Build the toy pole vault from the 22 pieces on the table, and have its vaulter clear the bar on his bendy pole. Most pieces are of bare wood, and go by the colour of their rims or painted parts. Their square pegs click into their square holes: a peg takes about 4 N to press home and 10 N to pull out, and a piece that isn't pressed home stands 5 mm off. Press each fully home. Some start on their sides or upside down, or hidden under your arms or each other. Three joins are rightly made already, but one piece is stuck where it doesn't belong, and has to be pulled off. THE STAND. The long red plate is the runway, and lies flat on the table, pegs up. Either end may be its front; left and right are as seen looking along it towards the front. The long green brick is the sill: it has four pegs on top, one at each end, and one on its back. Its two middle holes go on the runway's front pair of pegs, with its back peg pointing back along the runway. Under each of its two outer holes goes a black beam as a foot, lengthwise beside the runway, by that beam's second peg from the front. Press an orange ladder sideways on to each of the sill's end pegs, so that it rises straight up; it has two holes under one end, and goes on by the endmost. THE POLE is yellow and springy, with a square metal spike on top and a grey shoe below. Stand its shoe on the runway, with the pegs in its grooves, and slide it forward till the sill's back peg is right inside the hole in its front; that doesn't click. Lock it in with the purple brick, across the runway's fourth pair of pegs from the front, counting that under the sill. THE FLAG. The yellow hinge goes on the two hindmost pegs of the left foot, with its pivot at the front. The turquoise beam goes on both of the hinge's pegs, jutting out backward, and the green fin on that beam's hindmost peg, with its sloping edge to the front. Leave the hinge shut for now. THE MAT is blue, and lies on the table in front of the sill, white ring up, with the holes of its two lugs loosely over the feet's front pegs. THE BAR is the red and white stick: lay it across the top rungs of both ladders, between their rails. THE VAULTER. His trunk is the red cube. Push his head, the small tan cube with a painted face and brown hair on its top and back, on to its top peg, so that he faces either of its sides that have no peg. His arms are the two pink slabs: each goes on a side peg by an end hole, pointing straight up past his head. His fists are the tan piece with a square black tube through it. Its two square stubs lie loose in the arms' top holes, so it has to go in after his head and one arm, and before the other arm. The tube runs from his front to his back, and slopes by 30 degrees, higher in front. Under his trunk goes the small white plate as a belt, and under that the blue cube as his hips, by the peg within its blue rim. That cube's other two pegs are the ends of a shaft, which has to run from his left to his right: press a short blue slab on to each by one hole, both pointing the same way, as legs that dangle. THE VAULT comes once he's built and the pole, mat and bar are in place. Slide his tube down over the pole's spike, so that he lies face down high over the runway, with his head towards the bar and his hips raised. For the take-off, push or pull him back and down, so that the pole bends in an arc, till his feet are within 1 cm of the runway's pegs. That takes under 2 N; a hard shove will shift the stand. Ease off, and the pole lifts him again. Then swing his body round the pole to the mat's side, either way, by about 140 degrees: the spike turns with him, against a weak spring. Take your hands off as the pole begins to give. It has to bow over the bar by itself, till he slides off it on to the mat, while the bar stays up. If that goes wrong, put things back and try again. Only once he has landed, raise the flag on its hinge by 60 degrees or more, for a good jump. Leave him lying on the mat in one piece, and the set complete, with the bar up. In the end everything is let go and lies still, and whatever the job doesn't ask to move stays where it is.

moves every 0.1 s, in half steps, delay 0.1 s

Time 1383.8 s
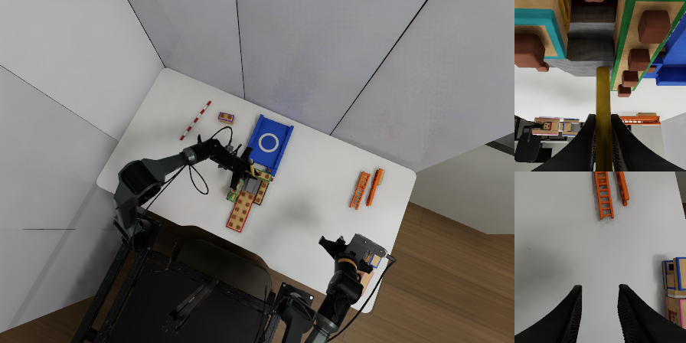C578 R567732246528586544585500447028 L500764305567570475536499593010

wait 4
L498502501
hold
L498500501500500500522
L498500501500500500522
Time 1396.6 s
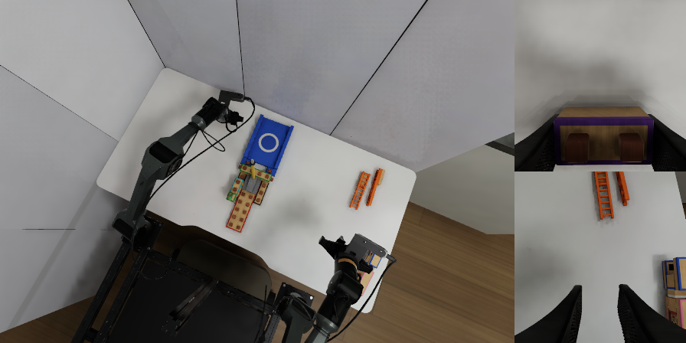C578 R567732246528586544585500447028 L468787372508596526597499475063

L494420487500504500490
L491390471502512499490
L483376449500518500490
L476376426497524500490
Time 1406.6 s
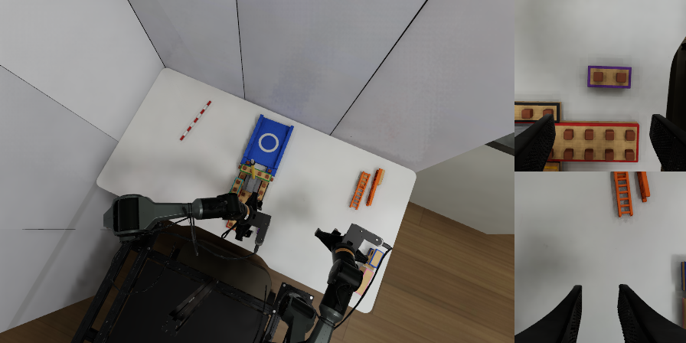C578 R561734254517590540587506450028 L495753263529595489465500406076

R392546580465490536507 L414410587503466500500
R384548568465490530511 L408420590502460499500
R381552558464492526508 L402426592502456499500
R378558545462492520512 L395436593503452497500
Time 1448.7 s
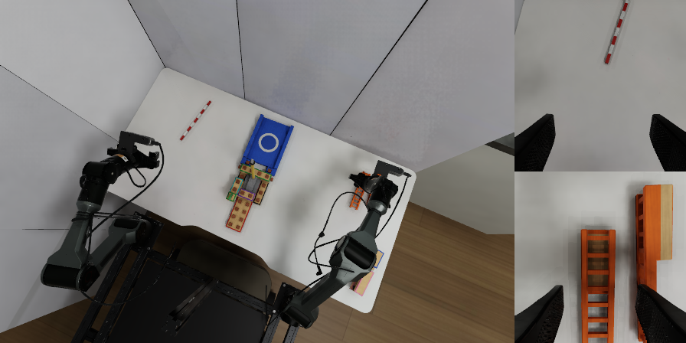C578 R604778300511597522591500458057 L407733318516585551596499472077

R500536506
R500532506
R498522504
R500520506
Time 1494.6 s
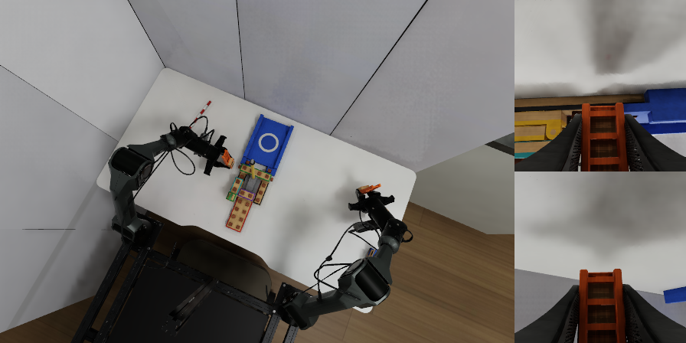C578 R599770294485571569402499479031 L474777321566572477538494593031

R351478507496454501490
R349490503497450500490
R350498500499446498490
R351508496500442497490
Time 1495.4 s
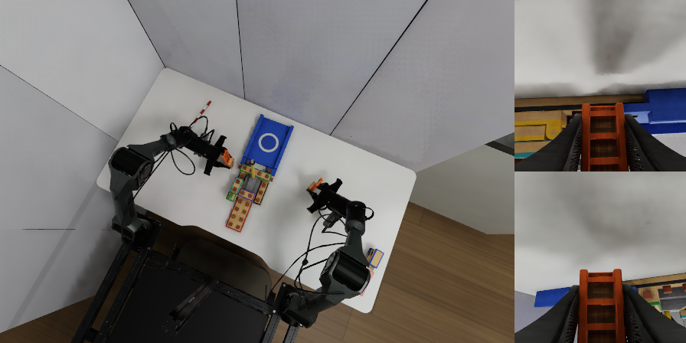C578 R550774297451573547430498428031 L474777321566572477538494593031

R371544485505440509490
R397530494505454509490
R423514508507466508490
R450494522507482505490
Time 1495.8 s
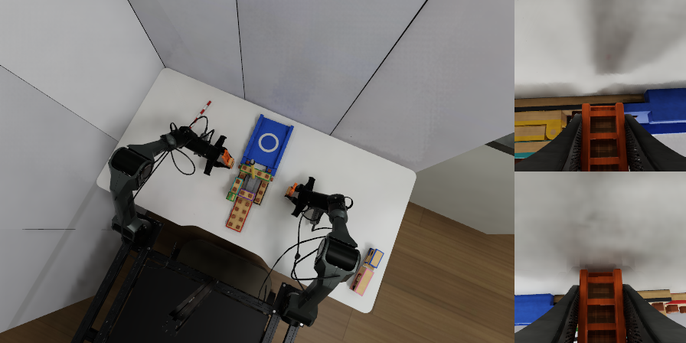C578 R530783294436571529456497410031 L474777321566572477538494593031

R464484526504490505490
R470484526
R473482526
R480482517
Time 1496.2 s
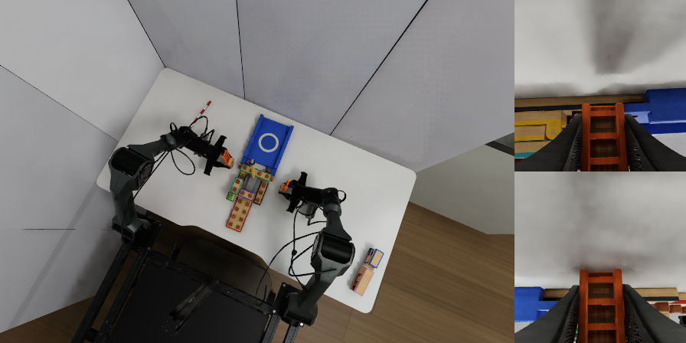C578 R524783299434570527461499408031 L474777321566572477538494593031

R489482509
R495484504
R497486503
R497486503
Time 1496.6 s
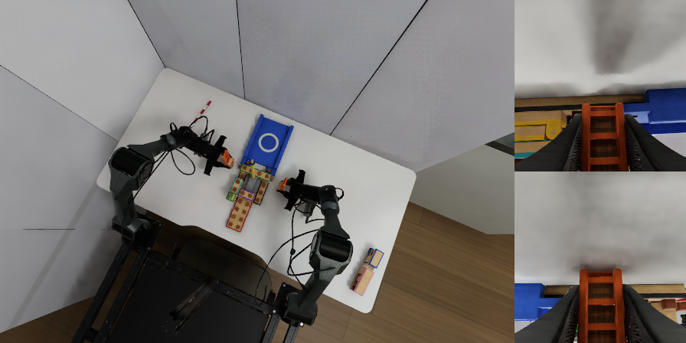C578 R523783300434570527461498408031 L474777321566572477538494593031

R497486503
R497486503
R496486501
R496486501
R497486500
R497486500
R496488501
R497488500
R498488501
R498488501
R497488500
R497488500
R497488500
R497488500
R497488500
R498488501
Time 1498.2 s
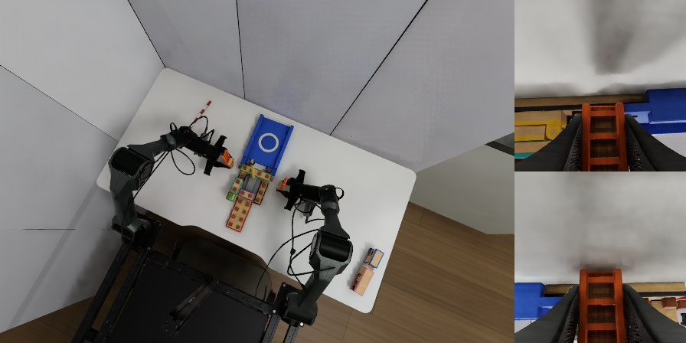C578 R522782300433569526461498408031 L474777321566572477538494593031

R498490501
R500492503
R500492503
R500492503
R497492508
R490490513502498499490
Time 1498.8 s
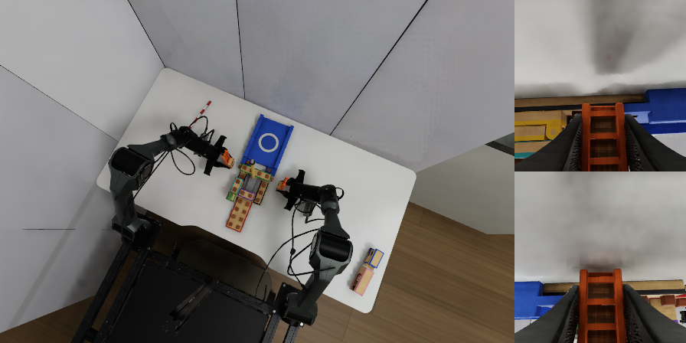C578 R522782300433569526461497408031 L474777321566572477538494593031

R487490516
R488490513502496499490
R489494509
R491494511
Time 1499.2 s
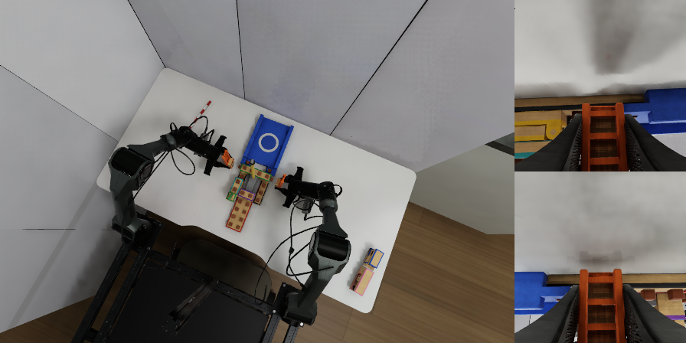C578 R520780303433569526463498407031 L474777321566572477538494593031

R491496511
R492496509
R493500504
R497504500
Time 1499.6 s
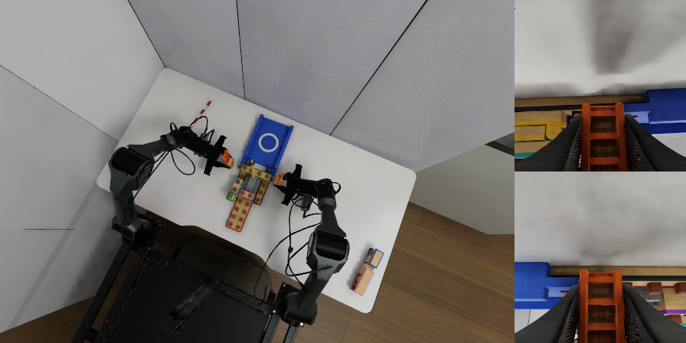C578 R519779305433569526463499407031 L474777321566572477538494593031

R499506498
R499506498
R499506498
R499506498
R499506498
R499506498
R499506498
R500504500
hold
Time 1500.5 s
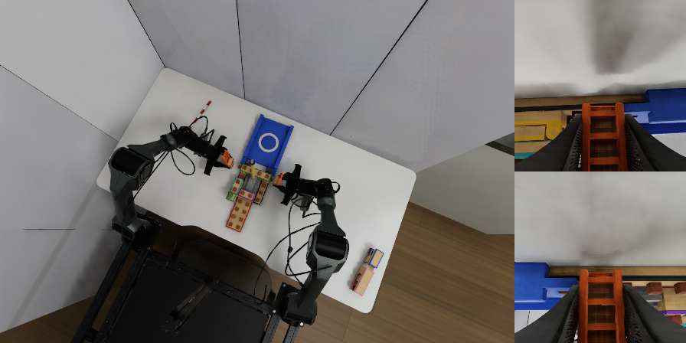C578 R519779304433569526463499407031 L474777321566572477538494593031

hold
hold
R500500503499500498490
R498500504
R497500505
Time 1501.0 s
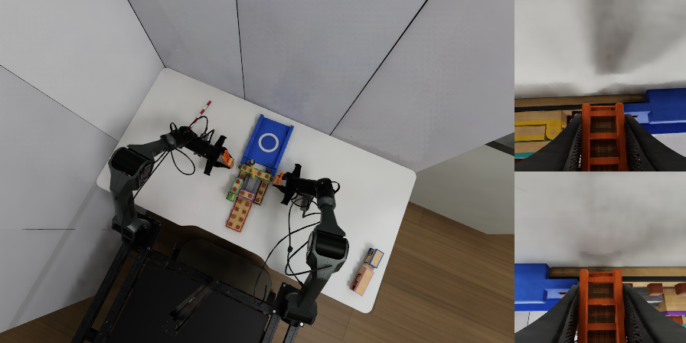C578 R519779305433570525463498407031 L474777321566572477538494593031

R495500507
R495500504
hold
hold
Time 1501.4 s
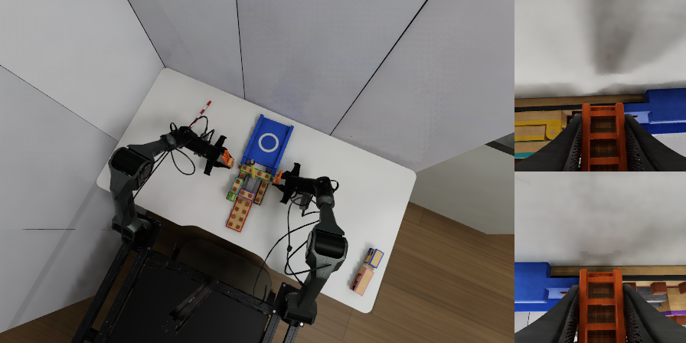C578 R518779306433570525463498407031 L474777321566572477538494593031

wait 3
R498502501499502498490
R495500504
R494500505
R492500507
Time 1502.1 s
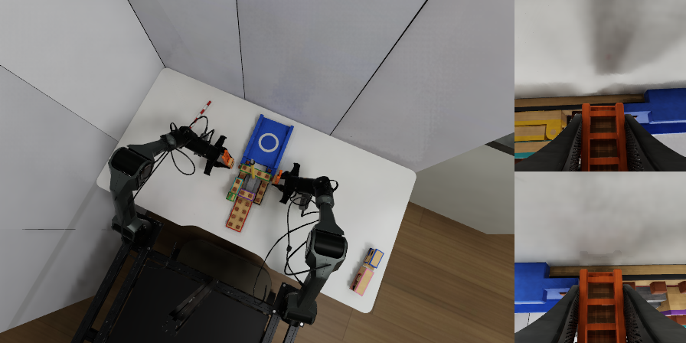C578 R518779305433570525463497407031 L474777321566572477538494593031

R490500506
R490500506
R493502504
R497502503
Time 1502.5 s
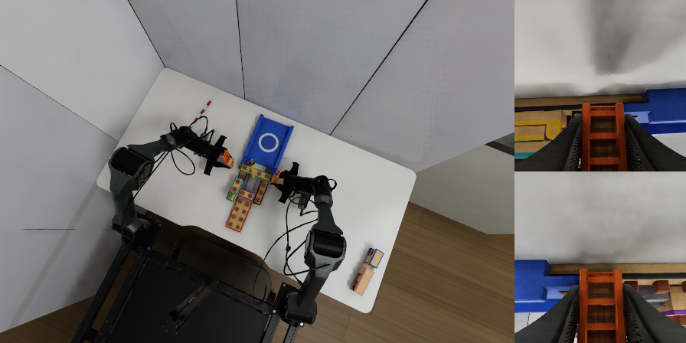C578 R516779306434571525463498407031 L474777321566572477538494593031

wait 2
L506502498497502500490
L511504498
L516506497496502501490
L521504500496502501490
L523502499
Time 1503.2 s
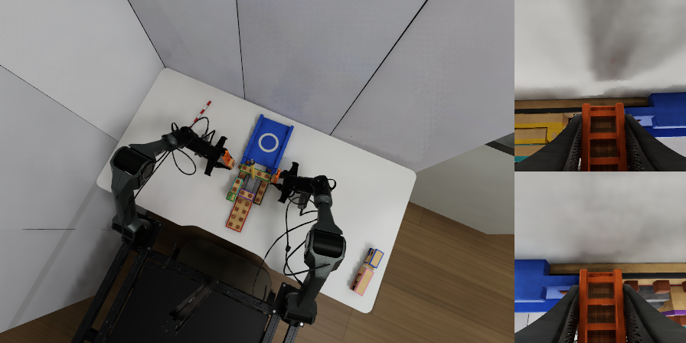C578 R516779306434571525463498407031 L475779320566571476538497592031

L523502499
L516500500
L511498504
L507498505
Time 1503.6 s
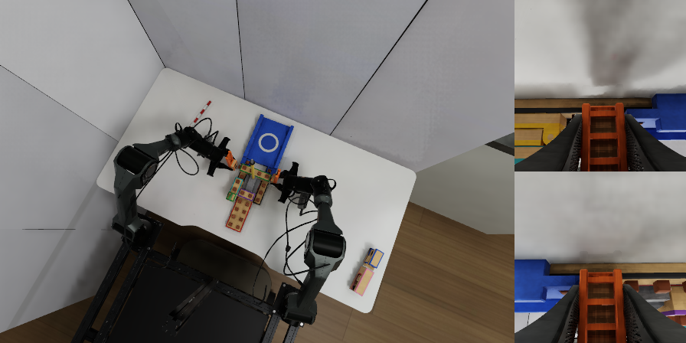C578 R516779306434571525463498407031 L477779320565571474539498592031

L507498505
L507498505
L507496505
L507496505
L505498503
L505498503
L505498503
L505498503
L505498503
L505498503
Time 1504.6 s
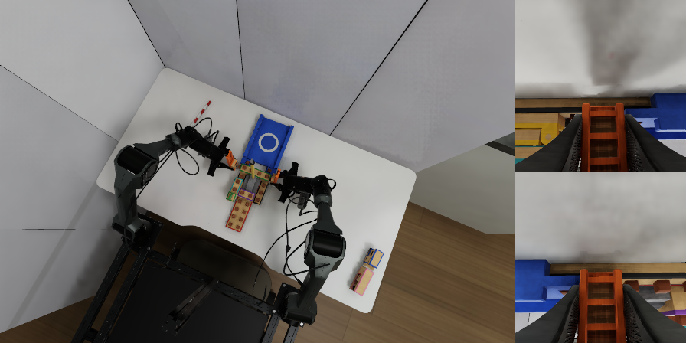C578 R516779306434570525463498407031 L477779320565571474539498592031

L504498502
hold
hold
hold
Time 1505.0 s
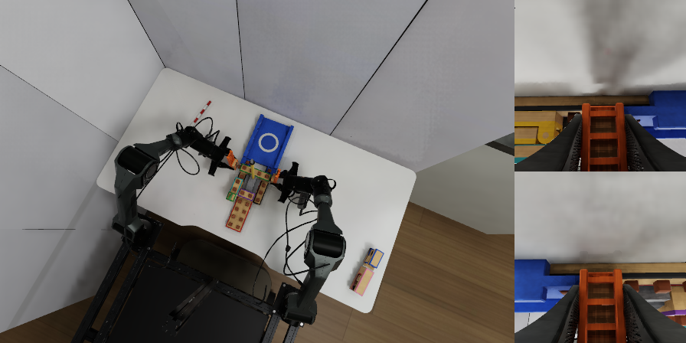C578 R516779306434570525463498407031 L478779320565571474539498592031

hold
L503502500499500498490
L506504500
L506504500
L507504499
L507502499
L506500500
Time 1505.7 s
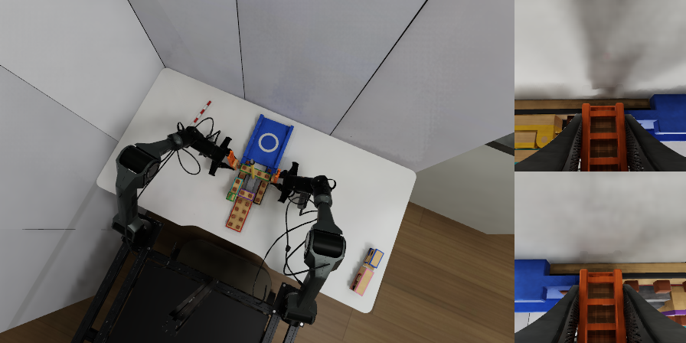C578 R516779306434570525463498407031 L479780320565571474539498592031

L504498502
L503498503
hold
L503498503
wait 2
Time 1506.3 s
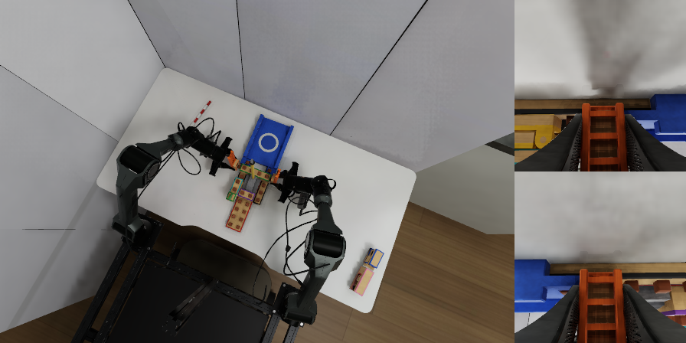C578 R516779306434570525463498407031 L479780320565571474539499592031

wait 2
L502500499
L503500500
L503502500
L504502499
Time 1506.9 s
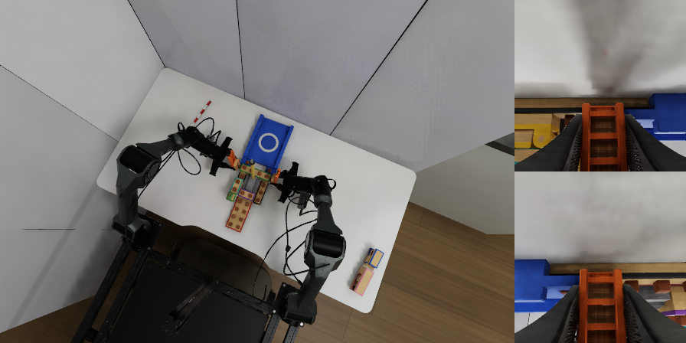C578 R516779306434570525463498407031 L479780320566571474538499592031

L506502498
L509500495
L509500495
L512500495
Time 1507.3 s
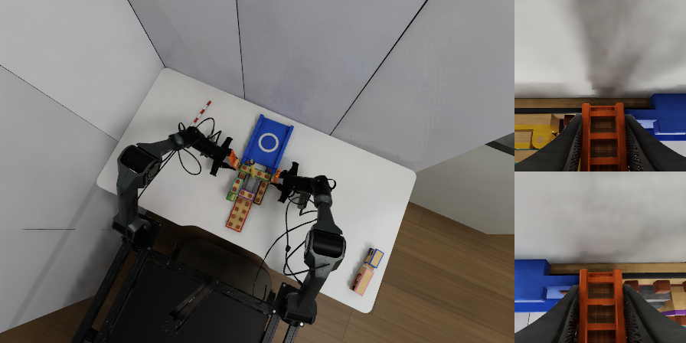C578 R516779306434570525463498407031 L480780320566571474539499592031

L512500495
L512500495
L512500495
L512500495
L512500495
L512500495
L512500495
L512500495
L500500500
L490500503
L488500505
L481492503
L476484500
L473482497
L474482494
L475486492
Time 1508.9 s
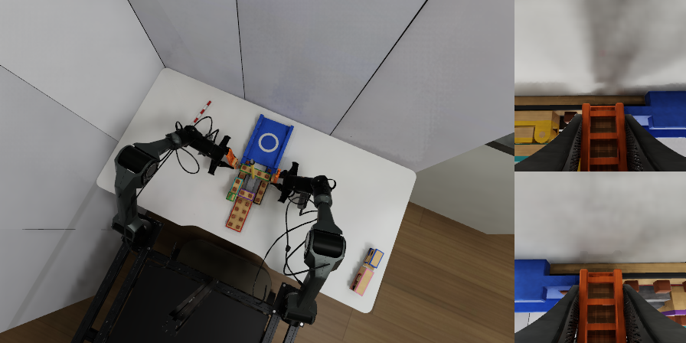C578 R516779306434570525463498407031 L478779321566570474538498593031

L481492493
L485494492
L489496491
L489496491
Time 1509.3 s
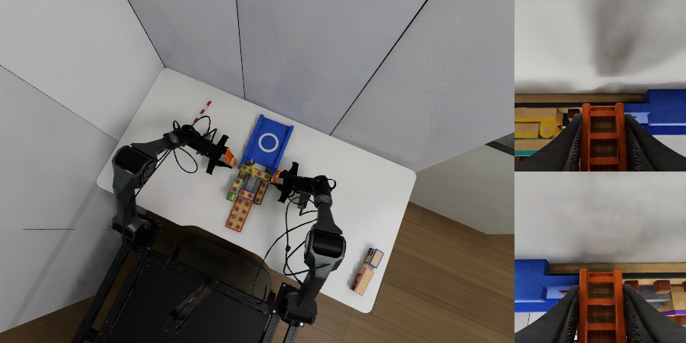C578 R516779306434570525463498407031 L476778321566570474538498593031

L491496492
L491496492
L491496492
L491496492
L491496492
L491496492
L492496494
L495498497
hold
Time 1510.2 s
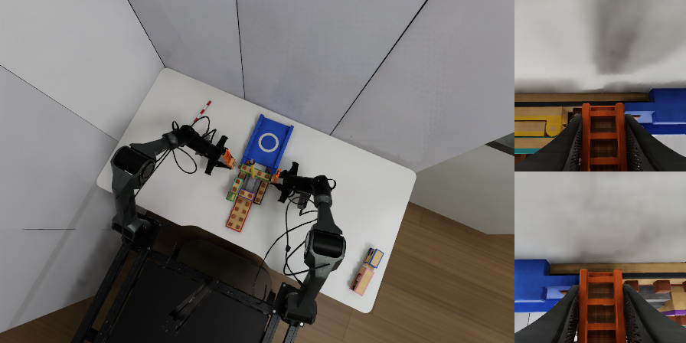C578 R516779306434570525463498407031 L475777320566571474539499592031

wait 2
L504502499
L507504499
L511508498
L514510501
L518512500
L520514501
L518510506
L515508508
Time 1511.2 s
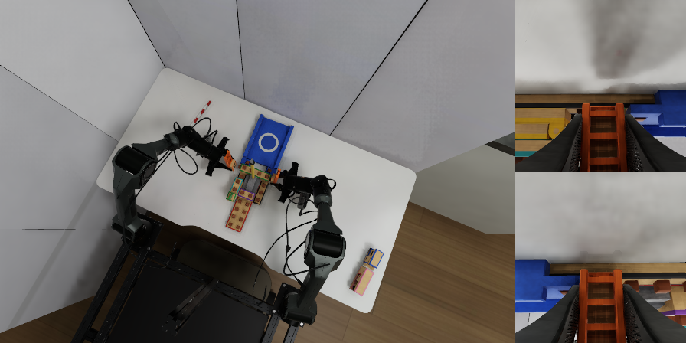C578 R516779306434570525463498407031 L476778319565570472540499592031

L511506509
L511506509
L511506509
L511506509
L511506509
L511506509
L508504506
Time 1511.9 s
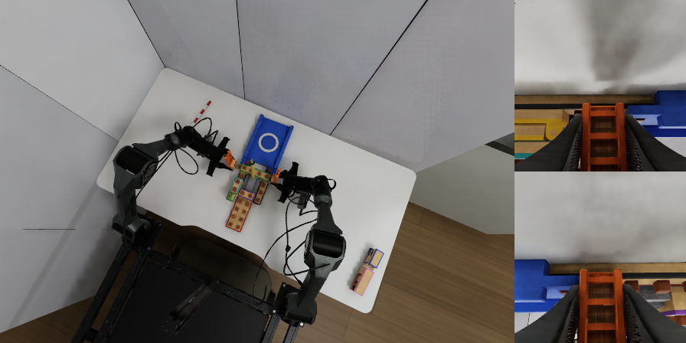C578 R516779306434570525463498407031 L477779319565570473539499592031

L504502505
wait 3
L504504502501500502490
L508506501
L510506499
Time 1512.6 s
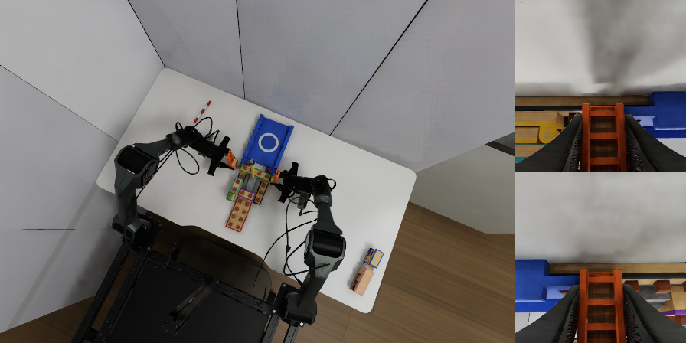C578 R516779306434570525463498407031 L478779320566571474539498592031

L510506499
L508504501
L506502500
hold
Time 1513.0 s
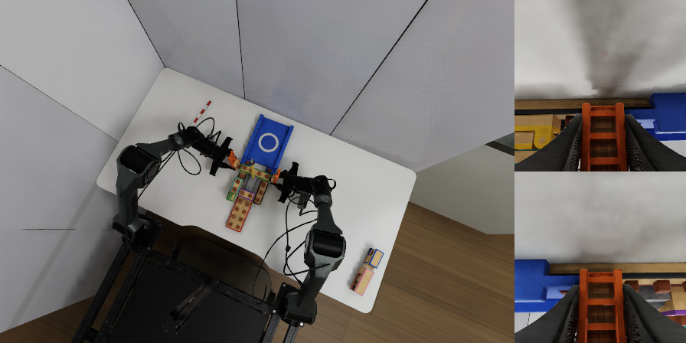C578 R516779306434570525463498407031 L479780320565571474540497592031

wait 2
L502502499498498501490
L503502497496498501490
L506502498
L507502496
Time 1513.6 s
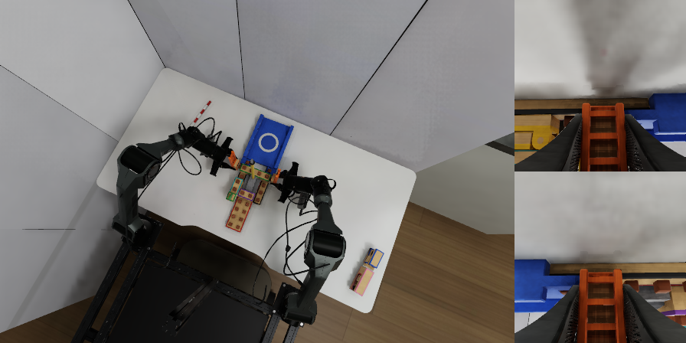C578 R516779306434570525463498407031 L480780320565571474539498592031

L510502494
L513500494
L513500494
L513502494
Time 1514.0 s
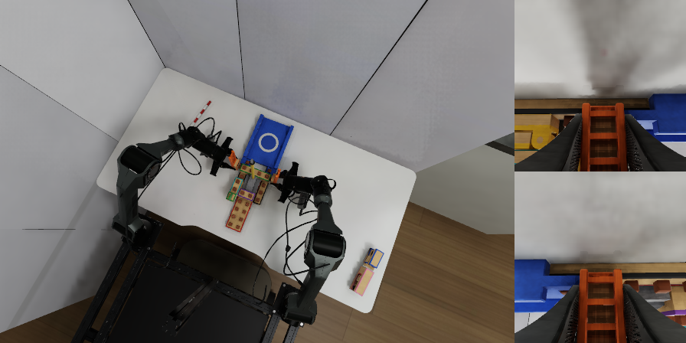C578 R516779306434570525463498407031 L480780320565571474539499592031

L513500494
L513500494
L512500492
L512502492
L512502492
L512500492
L500500500
L490500503
L488500505
L481492503
L477484498
L475482495
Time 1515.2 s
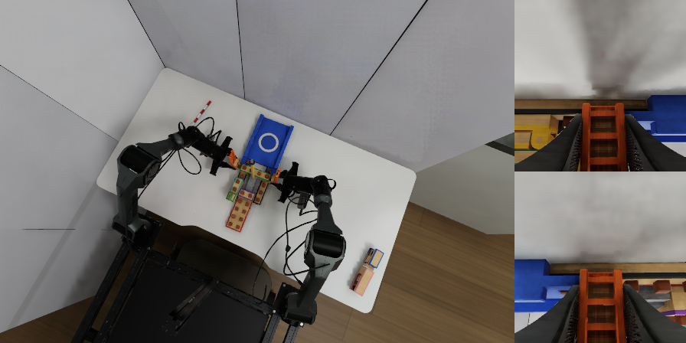C578 R516779306434570525463498407031 L479780321565571474538499593031

L472482492
L474484491
L481490490
L487492490
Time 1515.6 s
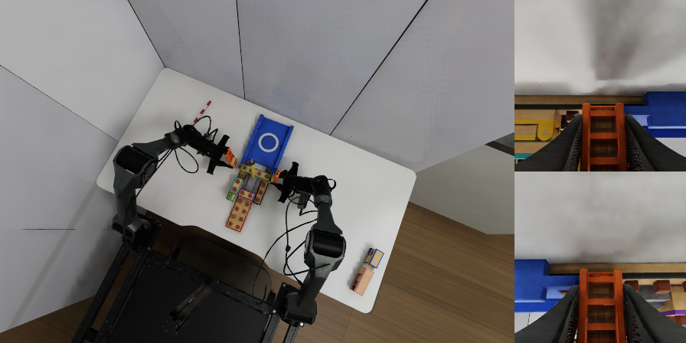C578 R516779306434570525463498407031 L477778321566571474537499593031

L489494491
L489494491
L489494491
L489494491
L489494491
L491496492
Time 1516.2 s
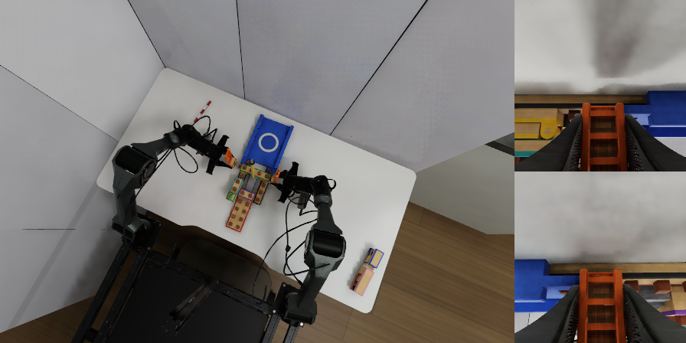C578 R516779306434570525463498407031 L476778321565571474538499593031

L495498494
L497498497
hold
hold
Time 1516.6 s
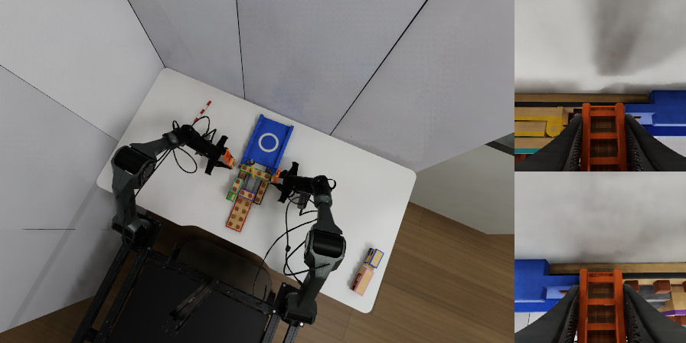C578 R516779306434570525463498407031 L475777320565571473539500592031

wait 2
L504502499
L507506499
L511508498503500500490
L514510501
L517512501
L518514500
L515514503
L512510505
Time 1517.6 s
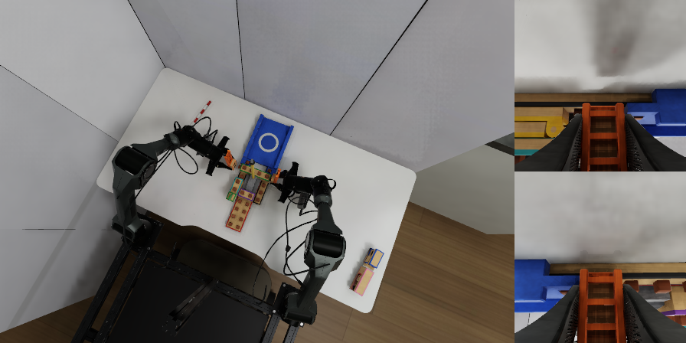C578 R516779306434570525463498407031 L476778319565571473539499592031

L511508506
L509508508
L509508508
L509508508
L509508508
L509508508
L508504506
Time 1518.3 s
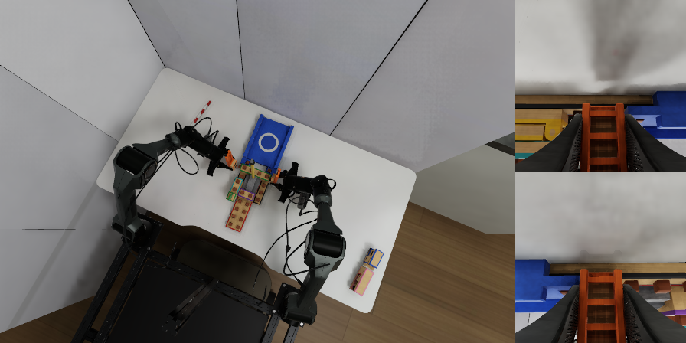C578 R516779306434570525463498407031 L477779319565571473539500592031

L508502506
L508502506
L507502505
L507504505
L505504503
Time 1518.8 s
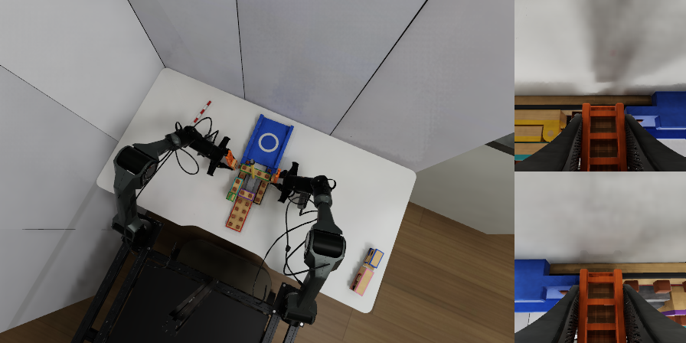C578 R516779306434570525463498407031 L477779320565571473539499592031

L505502503
L505502503
L505502503
L504502505
L503502503
L503502503
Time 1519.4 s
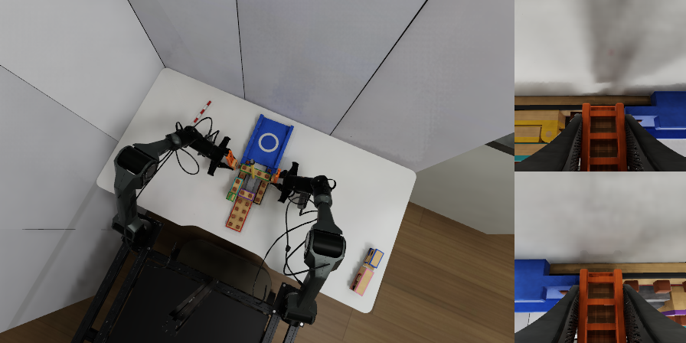C578 R516779306434570525463498407031 L477779320565571474539499592031

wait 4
L506504500
L508504501
L511506501
L511506501
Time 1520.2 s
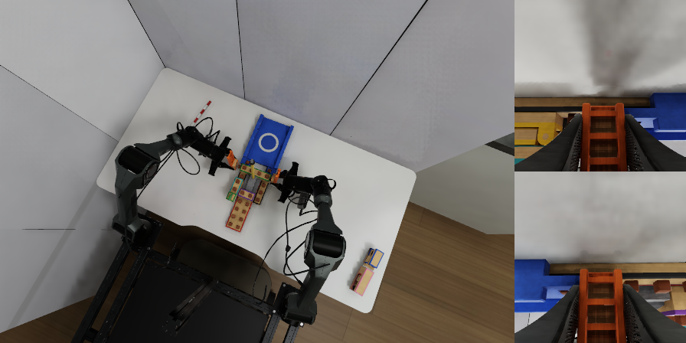C578 R516779306434570525463498407031 L478780320565571474538499592031

L508504501
L503502500
hold
hold
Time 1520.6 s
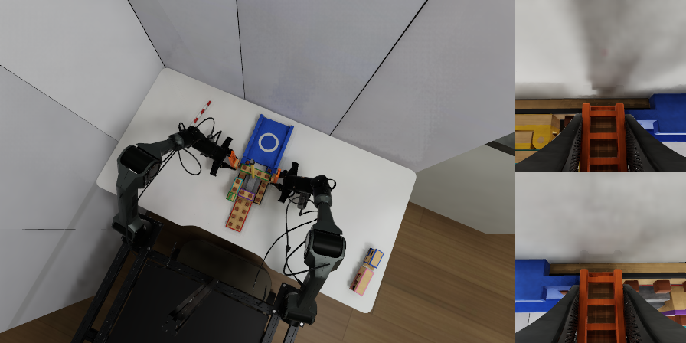C578 R516779306434570525463498407031 L480780320565571474539498592031

hold
L502502499
hold
L506502498
L507502496
L510502494
L513502494
L513502494
L512502492
L512502492
L512502492
L512502492
L513502494
L510502494
L512502492
L500500500
L490500503
L488500505
L483492502
L477484498497500500490
L473482497
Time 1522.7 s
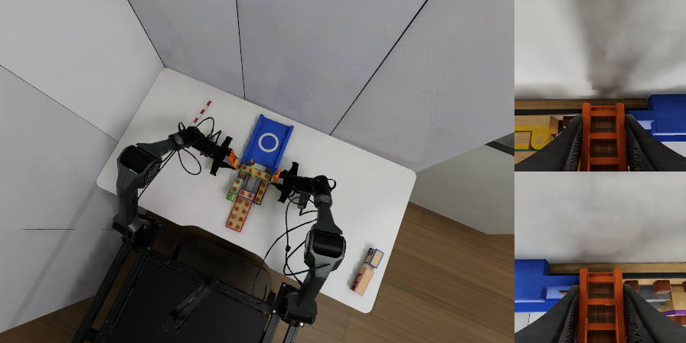C578 R516779306434570525463498407031 L479780321565571475538498593031

L472482492
L475486490
L481490490
L487492490
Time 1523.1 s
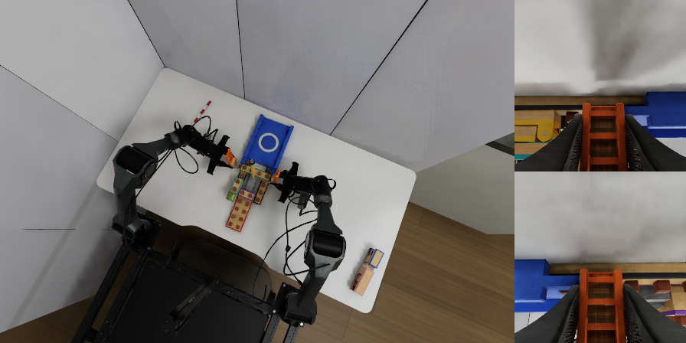C578 R516779306434570525463498407031 L477778321566571475537498593031

L489492491
L491492489
L491494489
L489494491
L491494489
L491494489
L491494489
L491494489
L489494491
L492494494
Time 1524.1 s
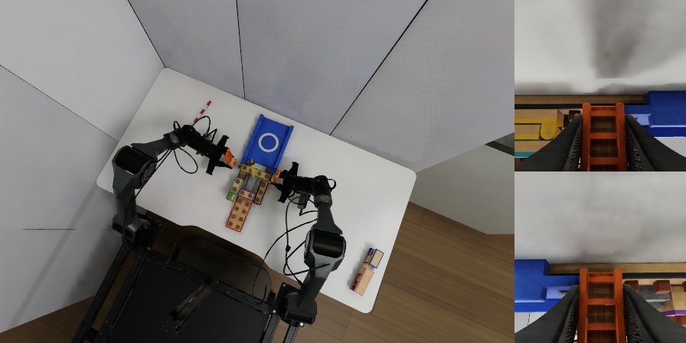C578 R516779306434570525463498407031 L476778321565571474538499593031

L495496497
L497498497
hold
L497498497
L497498497
L497498497
L497498497
L497498497
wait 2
